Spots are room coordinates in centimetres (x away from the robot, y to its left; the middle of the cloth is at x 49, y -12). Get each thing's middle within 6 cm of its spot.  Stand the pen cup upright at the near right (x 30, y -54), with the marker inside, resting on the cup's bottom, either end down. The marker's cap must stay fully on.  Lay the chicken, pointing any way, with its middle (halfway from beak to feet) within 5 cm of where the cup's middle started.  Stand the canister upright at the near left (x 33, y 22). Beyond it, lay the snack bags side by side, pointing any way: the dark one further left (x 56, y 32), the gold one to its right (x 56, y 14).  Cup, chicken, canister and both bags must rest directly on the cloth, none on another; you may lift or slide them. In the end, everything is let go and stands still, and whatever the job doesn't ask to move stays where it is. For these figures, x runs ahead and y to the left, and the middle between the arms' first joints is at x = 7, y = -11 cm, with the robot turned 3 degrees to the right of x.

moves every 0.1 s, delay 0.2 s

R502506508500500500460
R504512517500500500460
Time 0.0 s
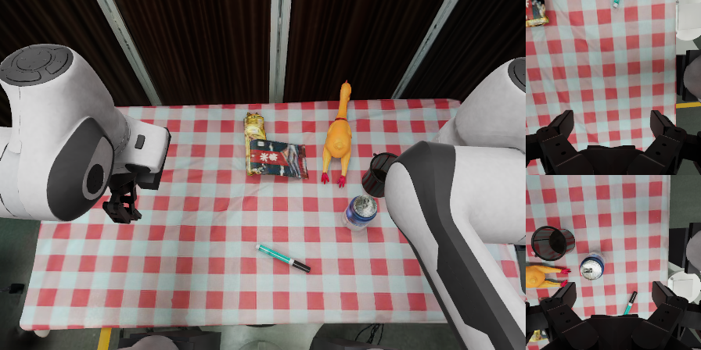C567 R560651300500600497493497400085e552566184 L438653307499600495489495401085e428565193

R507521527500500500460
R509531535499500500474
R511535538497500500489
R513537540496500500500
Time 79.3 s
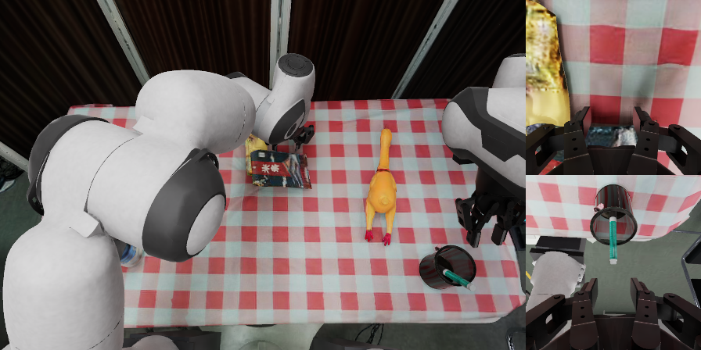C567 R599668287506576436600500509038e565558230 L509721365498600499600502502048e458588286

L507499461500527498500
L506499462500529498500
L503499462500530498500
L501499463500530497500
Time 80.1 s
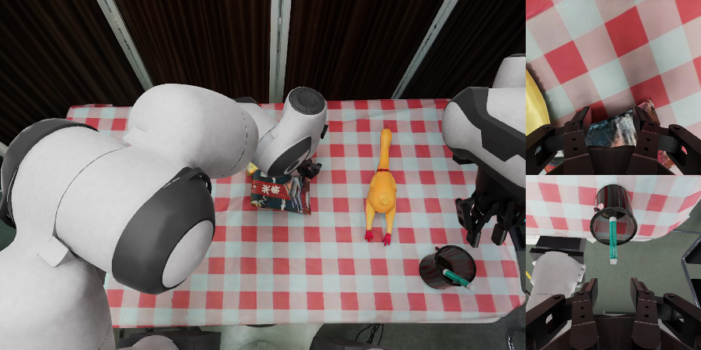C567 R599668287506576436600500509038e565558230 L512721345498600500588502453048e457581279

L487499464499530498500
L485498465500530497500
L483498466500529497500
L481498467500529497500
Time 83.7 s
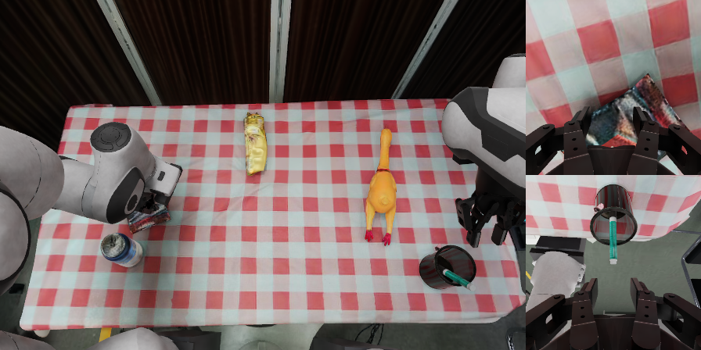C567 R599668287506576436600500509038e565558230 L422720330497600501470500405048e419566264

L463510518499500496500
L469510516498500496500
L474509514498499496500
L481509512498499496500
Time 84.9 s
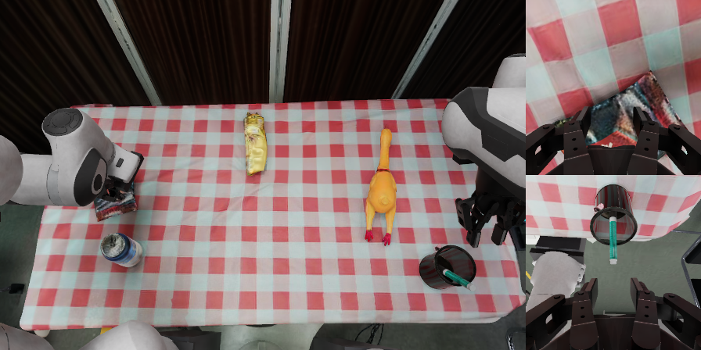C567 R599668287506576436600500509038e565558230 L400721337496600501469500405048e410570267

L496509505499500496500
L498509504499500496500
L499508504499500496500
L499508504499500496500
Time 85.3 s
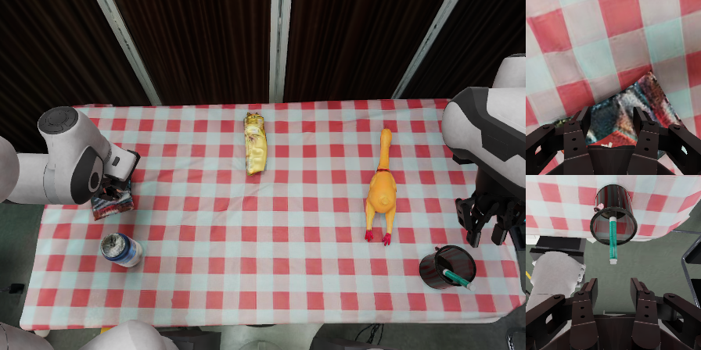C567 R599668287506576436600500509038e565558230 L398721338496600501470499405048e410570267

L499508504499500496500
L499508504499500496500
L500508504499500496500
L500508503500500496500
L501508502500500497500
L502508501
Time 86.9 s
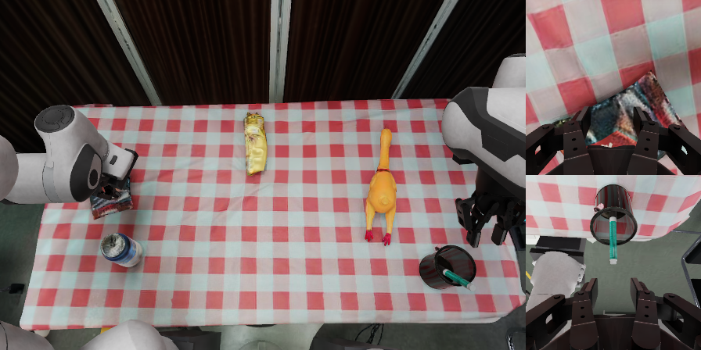C567 R599668287506576436600500509038e565558230 L397721339498600500470500405048e409570267

L503463501500505498537
L504443501500510499537
L516443505500515501536
L527450507501517503523
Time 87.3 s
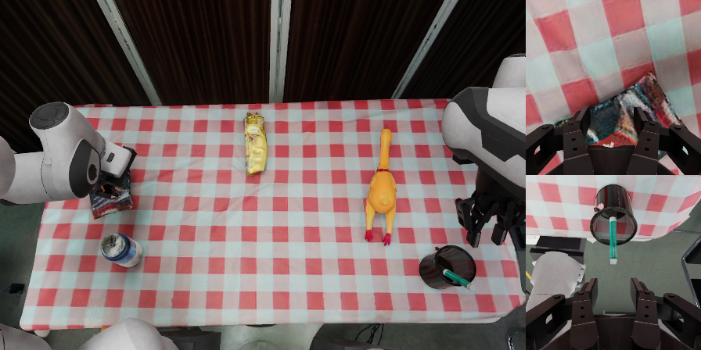C567 R599668287506576436600500509038e565558230 L398719340502600500468500405056e409569266

L535464507501517503511
L543478508500516502500
L545486509500516501500
L547490511500516501500
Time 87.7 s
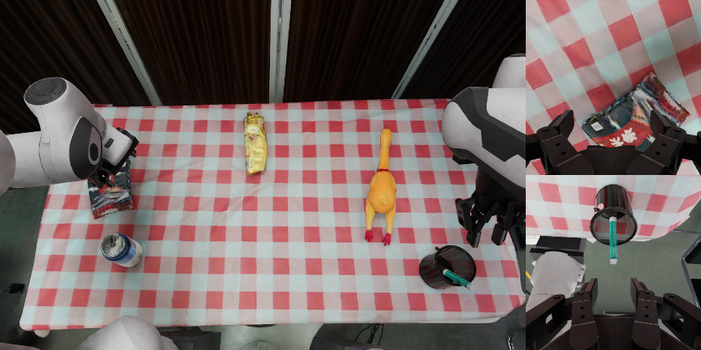C567 R599668287506576436600500509038e565558230 L405706344501600500453501412085e416565259

L534491509500512501500
L534491510500513501500
L535491512500514501500
L540492515500516501500
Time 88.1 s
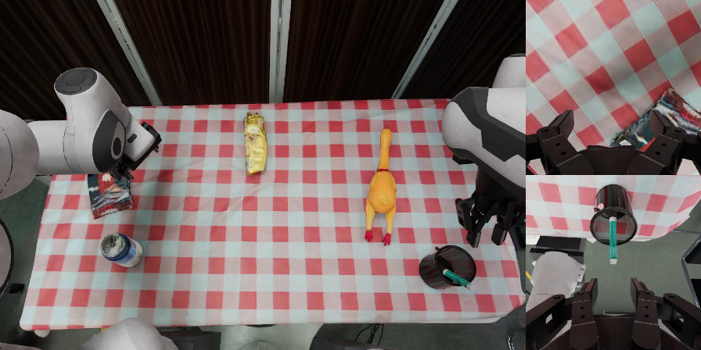C567 R599668287506576436600500509038e565558230 L418704347501600500441501420085e419564260

L533494512500512501500
L535495514500513501500
L536496514500514502500
L540496517500517502500
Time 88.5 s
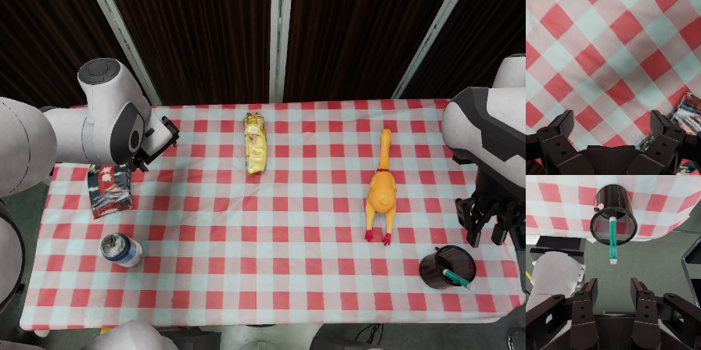C567 R599668287506576436600500509038e565558230 L429702350502600500431502428085e421565261

L531497514500514503500
L533497515500514503500
L534498516500515503500
L539498518500517503500
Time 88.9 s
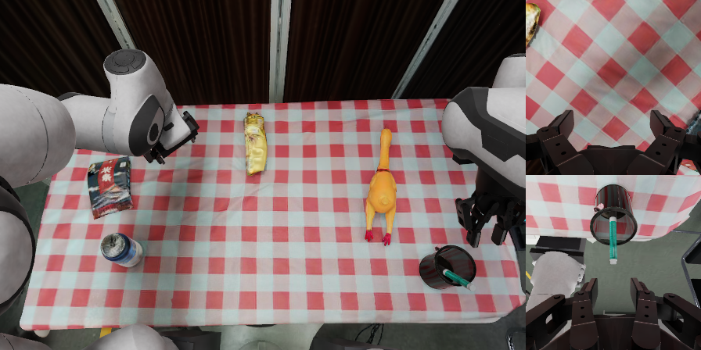C567 R599668287506576436600500509038e565558230 L440701354502600500422502437085e422566264

L531499514500514502500
L533500515500514502500
L534501516500515503500
L539502519501517503500
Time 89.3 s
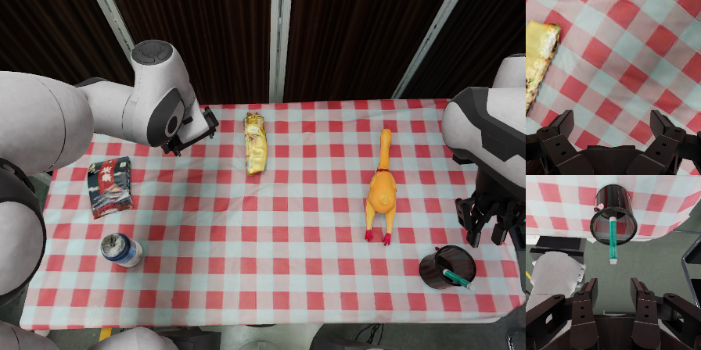C567 R599668287506576436600500509038e565558230 L451701358503600500415502448085e423568268

L532501516501514503500
L535501517501514502500
L535502517501515503500
L539502520501517503500
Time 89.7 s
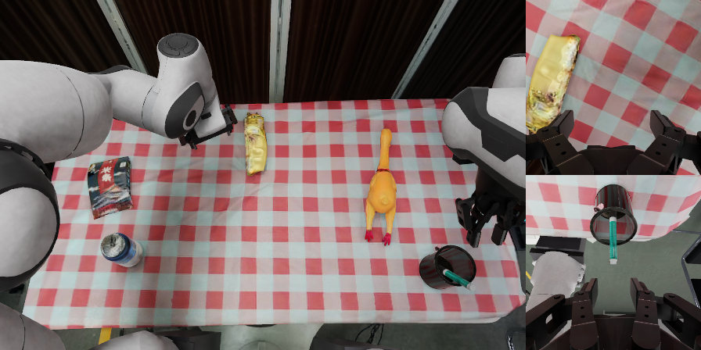C567 R599668287506576436600500509038e565558230 L461702362503600499409502459085e424571273

L532501517501514503500
L532501517501513502500
L529501516502513503500
L527501516502513503500
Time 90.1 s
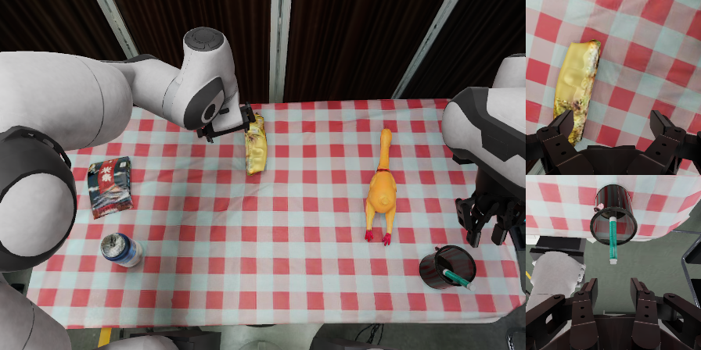C567 R599668287506576436600500509038e565558230 L472703365503600499404502472085e426575279

L526500515502512503500
L523499513502510503500
L514498511502507503500
L511498510502506503500
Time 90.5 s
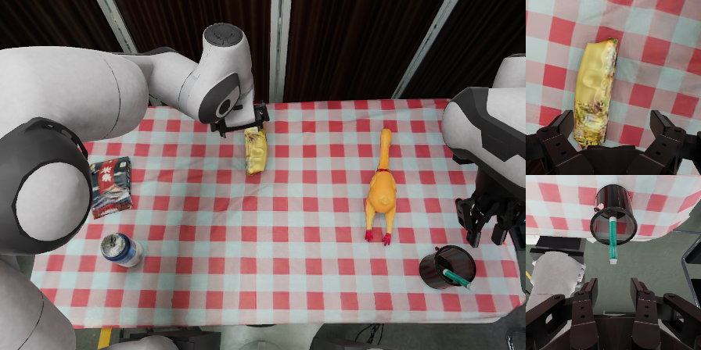C567 R599668287506576436600500509038e565558230 L480704368503600498402502482085e427578283

L509497509502506503500
L509497509502506503500
L510497508502506503500
L510497508502506504500
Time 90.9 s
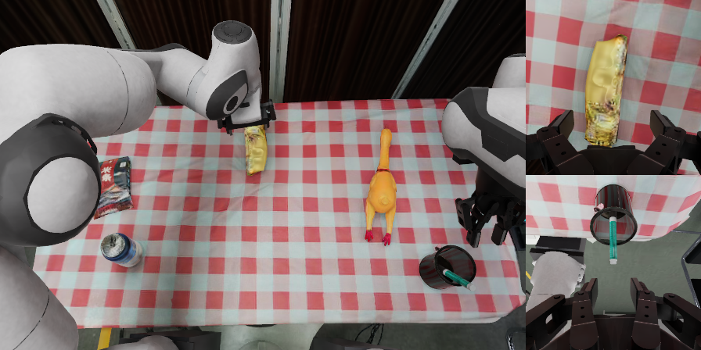C567 R599668287506576436600500509038e565558230 L484705370503600498401503486085e428580285

L511497508503506504500
L509496508503506504500
L506496507503505503500
L503496506503504503500
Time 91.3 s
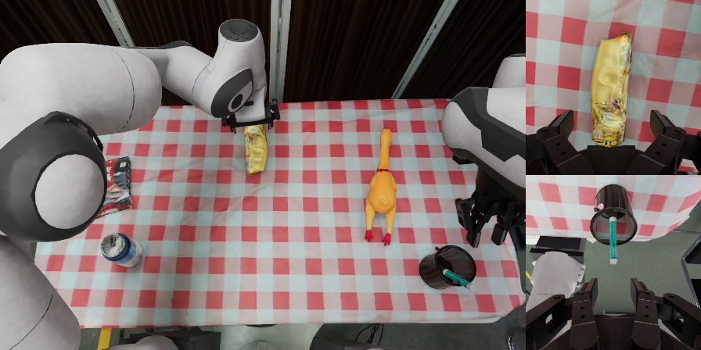C567 R599668287506576436600500509038e565558230 L487705371503600498401503489085e429582287

L501496505502503503500
L500496505502503503500
L500495505503503503500
L500495505503502503500
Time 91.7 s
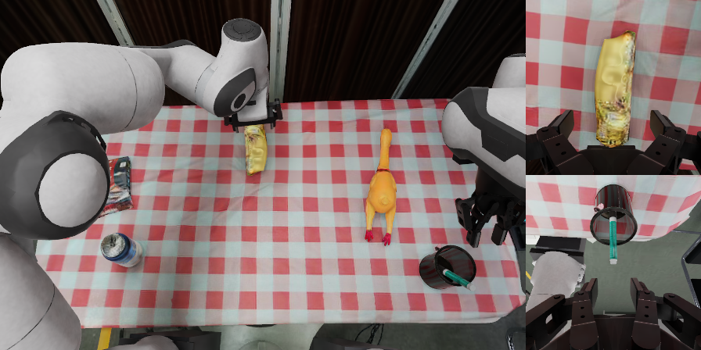C567 R599668287506576436600500509038e565558230 L488705371503600498400503491085e430582287

L500495504503502503500
L500495504503502503500
L500495504503502503500
L500495504503502503500
L500495504503502503500
L501495504502502503500
L502496502
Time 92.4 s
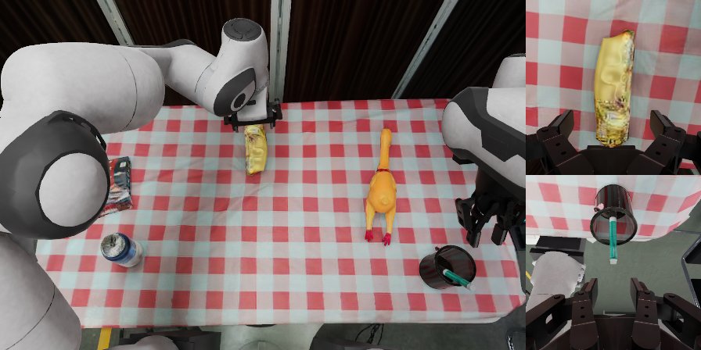C567 R599668287506576436600500509038e565558230 L487705372502600498400502492085e430582287

L501497501
L500498500
hold
hold
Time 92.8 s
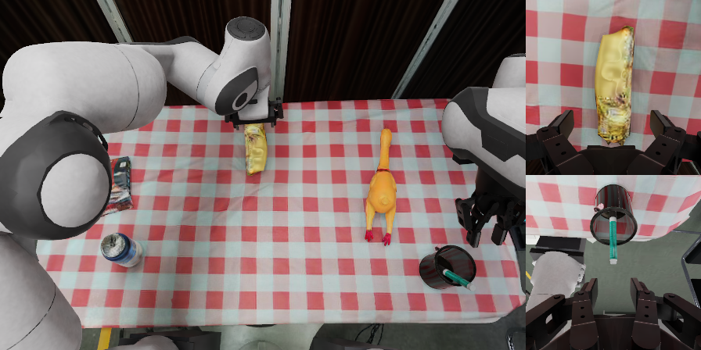C567 R599668287506576436600500509038e565558230 L488704373501600499400501494085e430582287

hold
hold
hold
hold
hold
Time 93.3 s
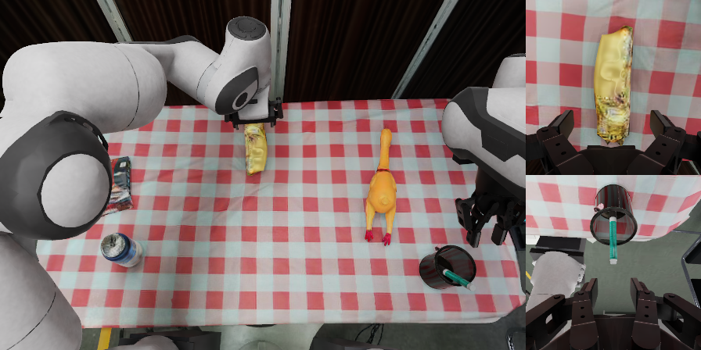C567 R599668287506576436600500509038e565558230 L488704373500600499400500494085e430582287

hold
hold
hold
L499511499
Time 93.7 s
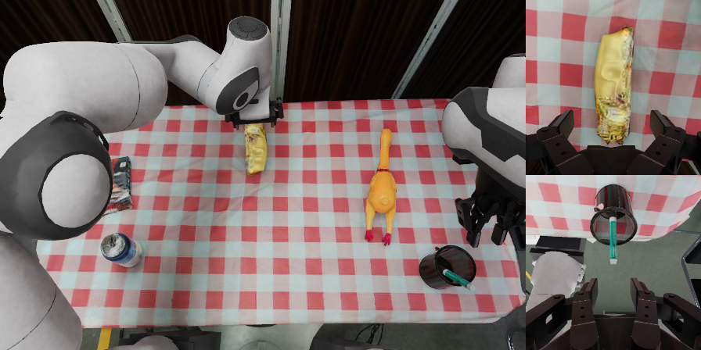C567 R599668287506576436600500509038e565558230 L488704373500600499400500493085e430583287

L499522498
L499534498
L501541497
L503542498
L504538499
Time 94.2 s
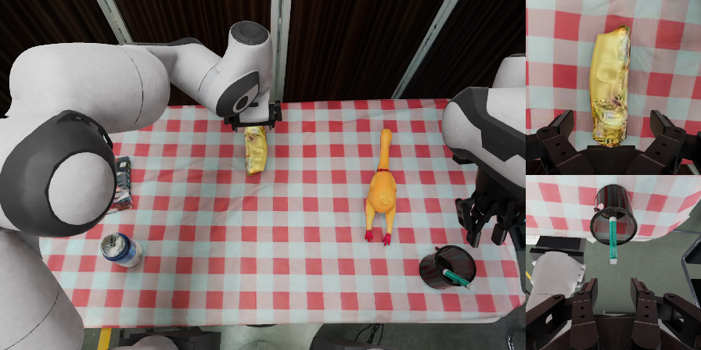C567 R599668287506576436600500509038e565558230 L487708372498600499400498493085e431584289

L504531501501500497500
L504523502502500497500
L504516504502500498500
L504513504
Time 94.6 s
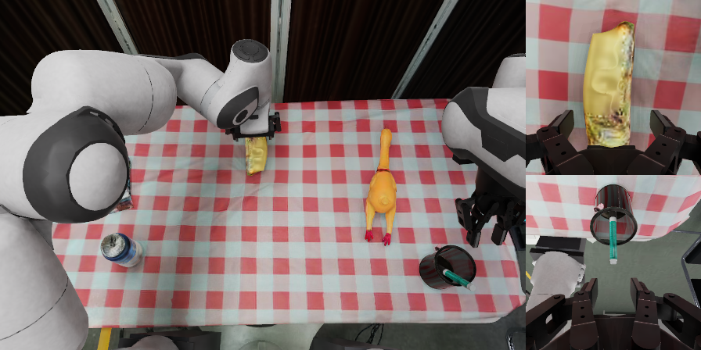C567 R599668287506576436600500509038e565558230 L486718371498600498400498493085e432588292

L504512504
L505513504502499498500
L505514505502499497500
L505516505501500497500
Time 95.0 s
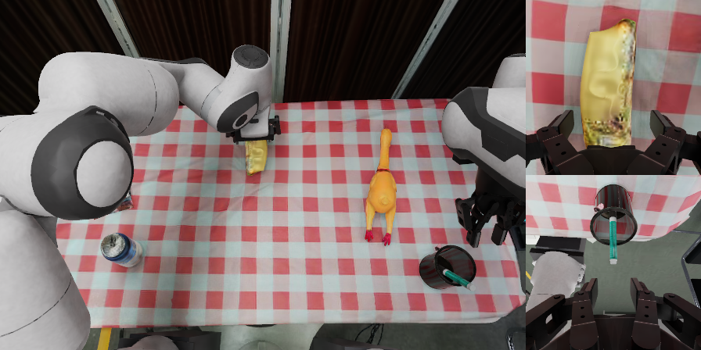C567 R599668287506576436600500509038e565558230 L486721371498600499400497493085e432590294

L504514505501500497500
L504511505
L504508505502500497500
L504506505502500498500
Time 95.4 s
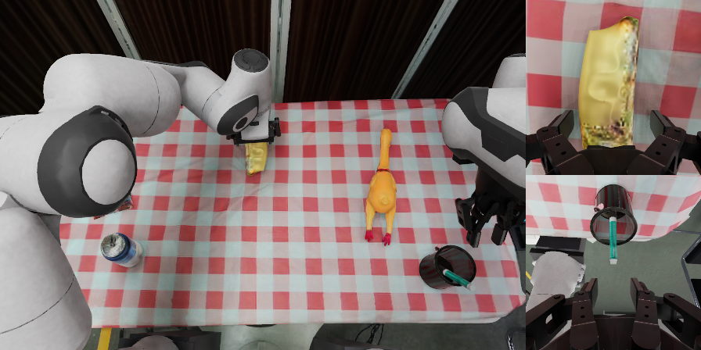C567 R599668287506576436600500509038e565558230 L486723370498600498400498493085e432591294

L504505505
L504504504
L504504504
L504504504
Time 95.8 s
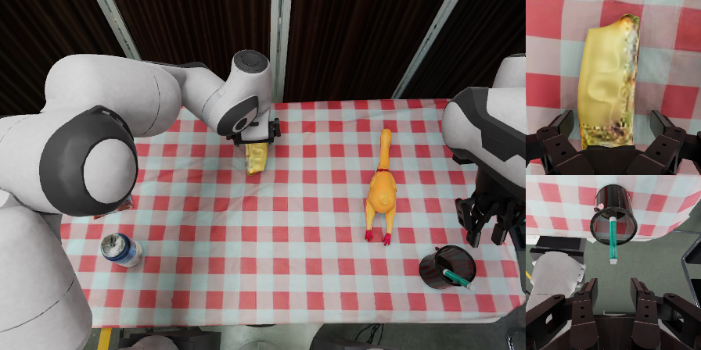C567 R599668287506576436600500509038e565558230 L486724371498600499400498493085e432591295

L504504504
L503505504
L503505503
L502504502
L502503502
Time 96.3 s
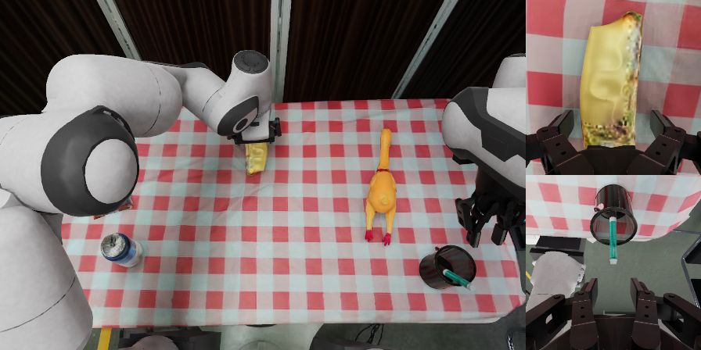C567 R599668287506576436600500509038e565558230 L487724371499600499400498493085e433592295

L502502502
L502502502
L502502502
L501502502
L501502502
L500502501
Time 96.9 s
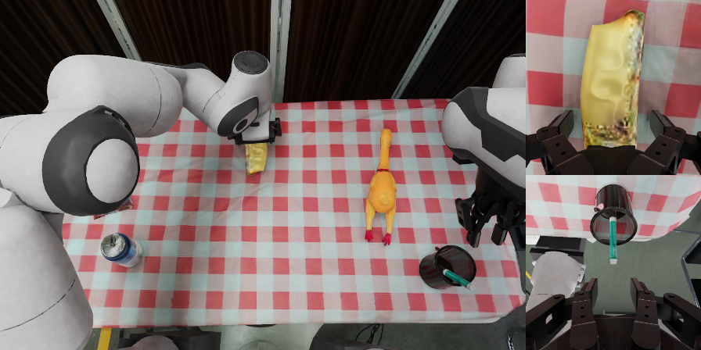C567 R599668287506576436600500509038e565558230 L487725371499600500400499493085e433592295

hold
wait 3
L500501500500500499460
L500501500500500499460
L500501500500500499460
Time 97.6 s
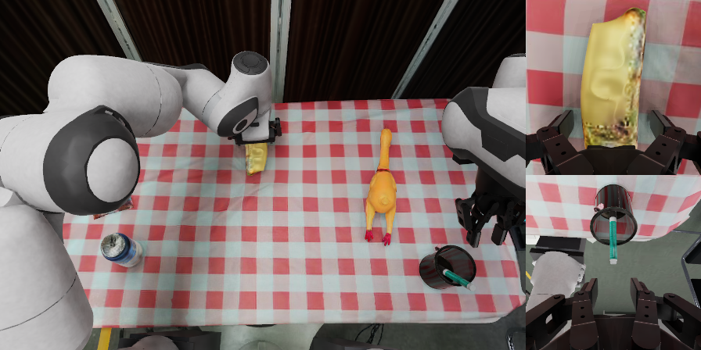C567 R599668287506576436600500509038e565558230 L487725372500600500400500493084e433592295

L500500500500500500460
L500499498499500500460
L499499498499500500460
L499499498499500500460
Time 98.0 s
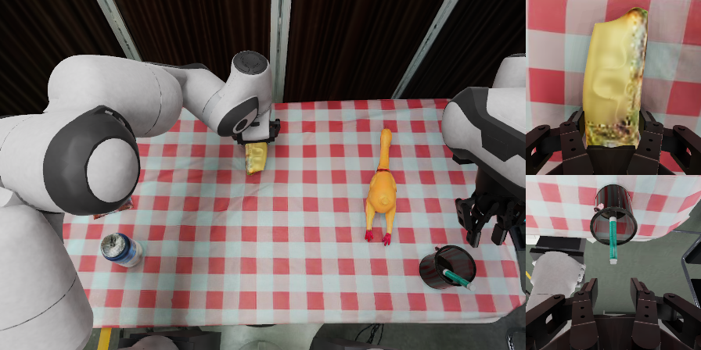C567 R599668287506576436600500509038e565558230 L488725372500600501400500493054e433592295

L499499498
L499499498
L499499498
L499499498
L499487498
L498475497
L484460491
L469448484
L456455476
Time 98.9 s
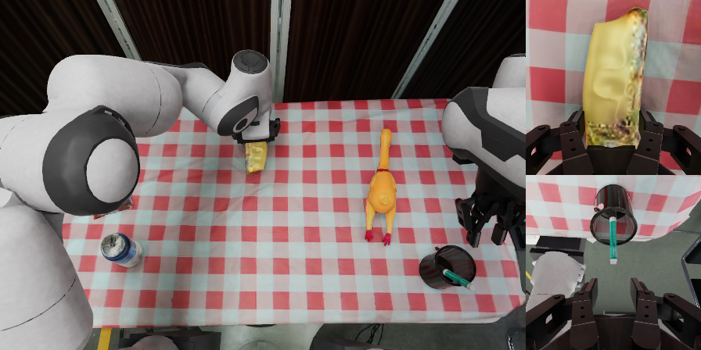C567 R599668287506576436600500509038e565558230 L488723373500600501400500493054e432591294

L448468468
L446482462
L461492464
L465495466498501497490
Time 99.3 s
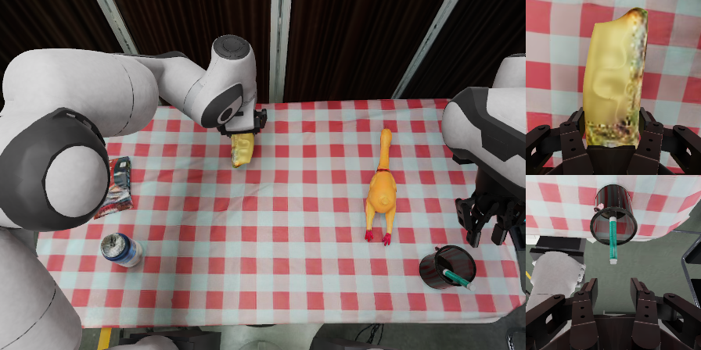C567 R599668287506576436600500509038e565558230 L476713372498600502400498492054e428583288

L466495468499501497490
L462494468499501497490
L468493472
L466492471
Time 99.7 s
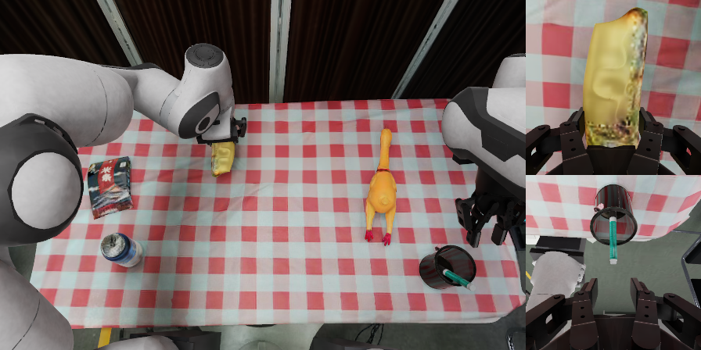C567 R599668287506576436600500509038e565558230 L464713365498600500400498492054e423579283

L465492471
L461492469
L467493472
L465494471
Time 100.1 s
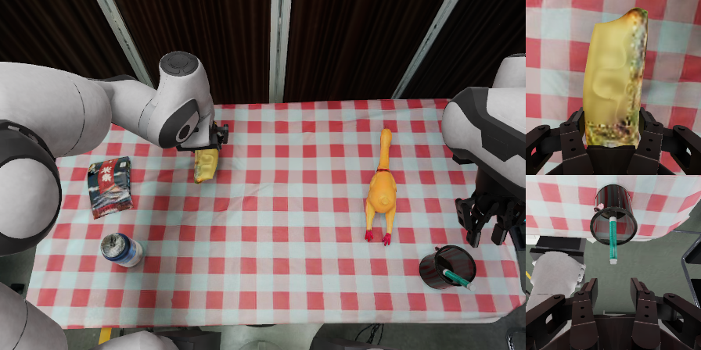C567 R599668287506576436600500509038e565558230 L453713361499600499400499493054e420575278

L465495471
L462496469
L469496473
L473503476
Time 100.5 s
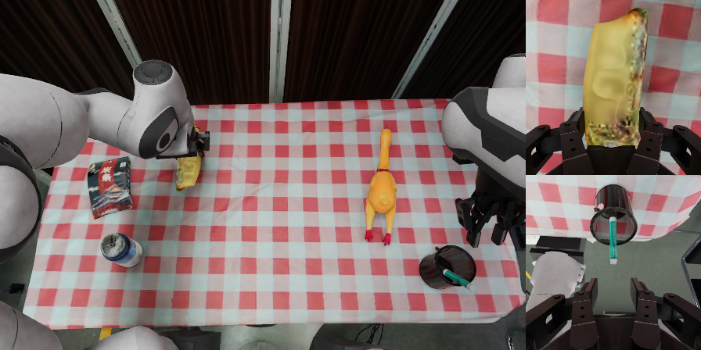C567 R599668287506576436600500509038e565558230 L442713356499600499400499493054e417573274

L480509479
L484513481
L486515483
L489512487
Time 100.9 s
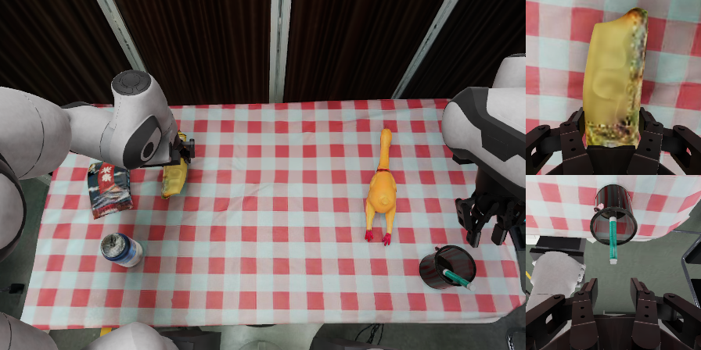C567 R599668287506576436600500509038e565558230 L434715352499600499400499492054e415571272

L493513490
L497513493
L499513494
L500514494
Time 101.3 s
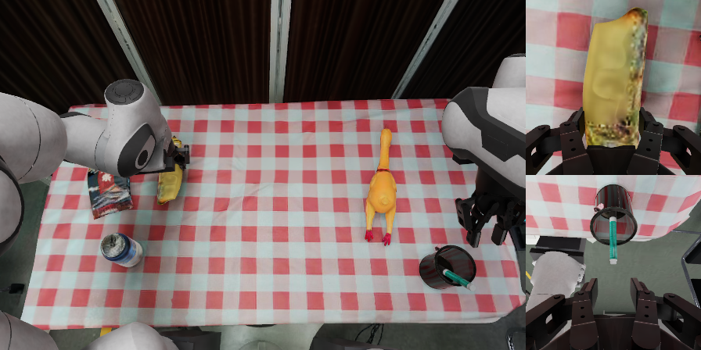C567 R599668287506576436600500509038e565558230 L430718349500600499400500491054e414572272

L500513495
L500513495
L501511496
L501508497
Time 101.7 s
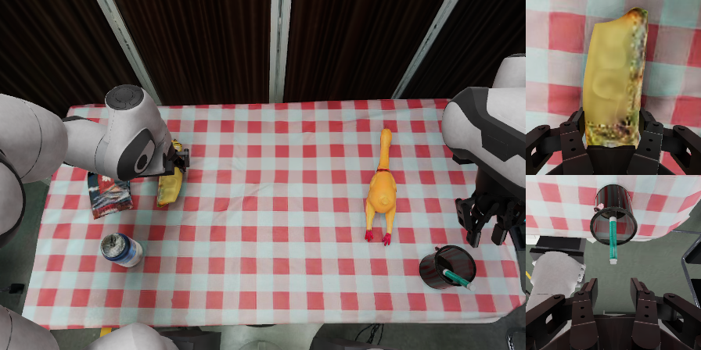C567 R599668287506576436600500509038e565558230 L430721348500600499400500493054e413574274

L501505498
L501503498
L500502499
L500502498
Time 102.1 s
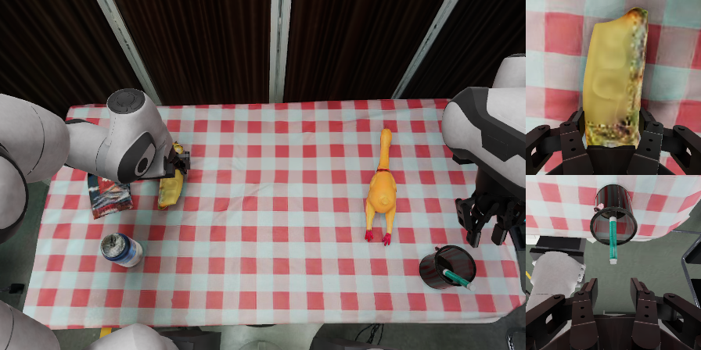C567 R599668287506576436600500509038e565558230 L430723348501600499400500493054e413575275

L500502498
L500502498
L501502498
L501501498
L501501498
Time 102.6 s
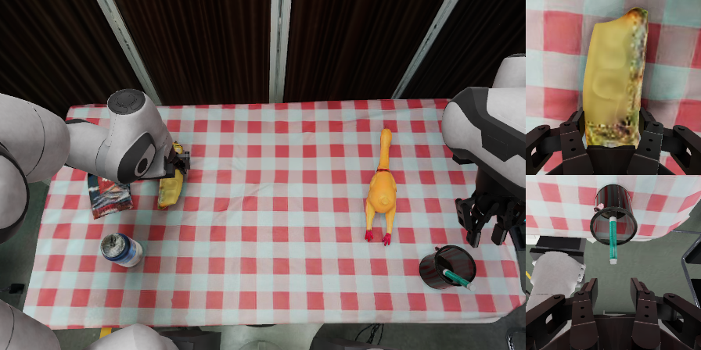C567 R599668287506576436600500509038e565558230 L430724348500600499400500493054e413575275

L501501498
L500501498
L500501498
L500501498501500500531
L500501498501500500531
L501501497501500500531
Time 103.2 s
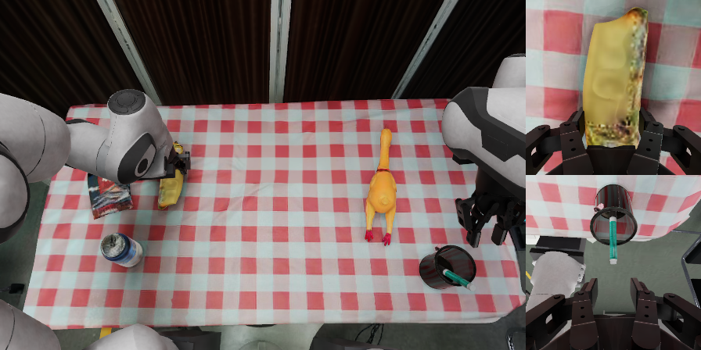C567 R599668287506576436600500509038e565558230 L430724348500600499400500493054e413575276

L501501497500500500523
L501492496500500500511
L501484496
L500467496
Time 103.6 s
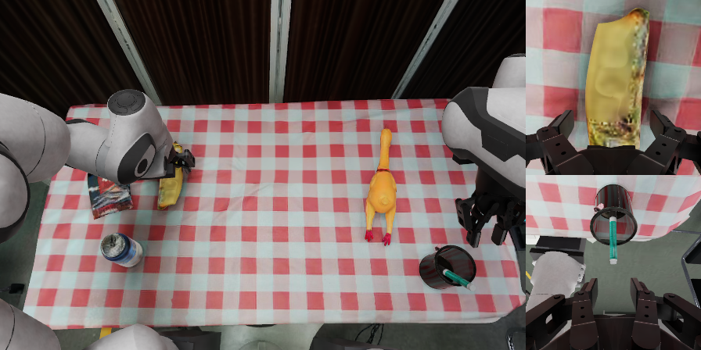C567 R599668287506576436600500509038e565558230 L430724349500600500400500493085e413575275

L500450495
L498439492
L495434489
L495443485
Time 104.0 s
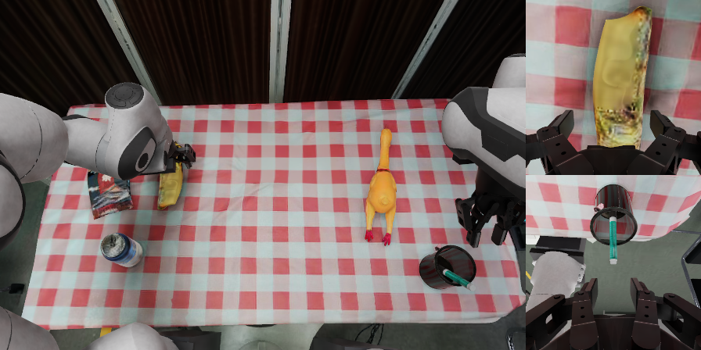C567 R599668287506576436600500509038e565558230 L431717351501600501400502493085e414572272

L495455482
L497473480
L498487481
L499496482497500499500
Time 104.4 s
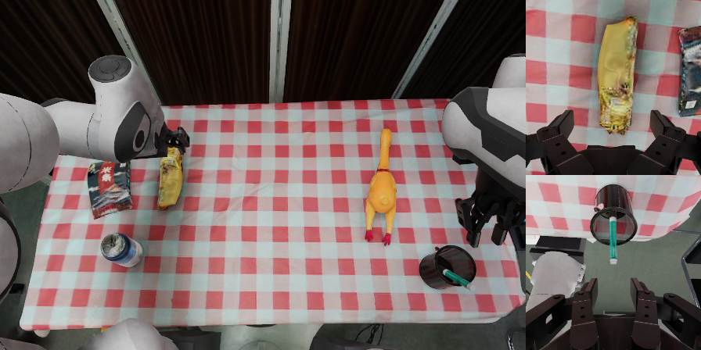C567 R599668287506576436600500509038e565558230 L430701352500600502400500493085e420565261

L500500483497500498500
L500500485497500498500
L501499486497500498500
L501499487497500498500
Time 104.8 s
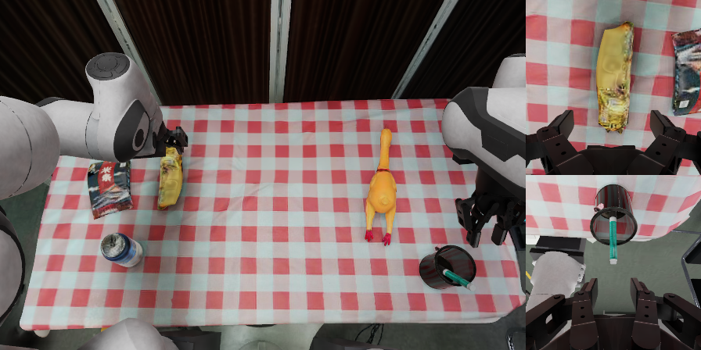C567 R599668287506576436600500509038e565558230 L430699351499600502400499493085e422564259

L501499487497500498500
L501499487497500498500
L501499487497500498500
L501499487497500498500
L500498488
L499497491
L499497494
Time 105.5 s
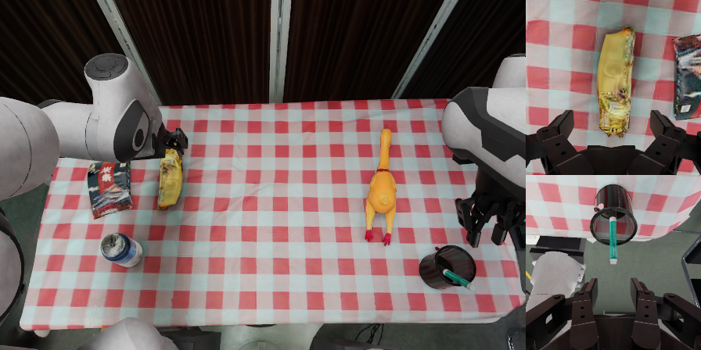C567 R599668287506576436600500509038e565558230 L430700349500600500400500492085e422564259

L500497497
L500497498
L500498498
L500498498
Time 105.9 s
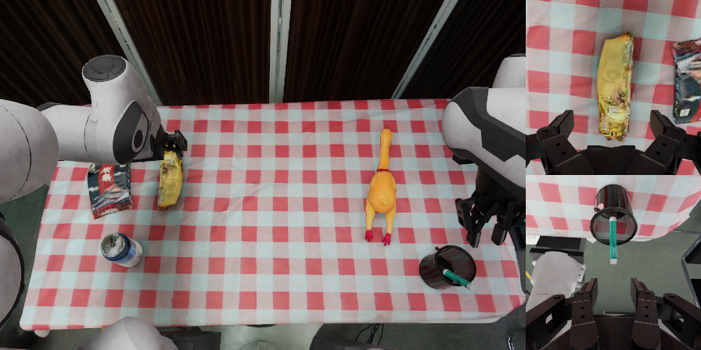C567 R599668287506576436600500509038e565558230 L430699348501600500400501493085e423563258

L500498498
L500498498
L500498498
L500498498
L500498499
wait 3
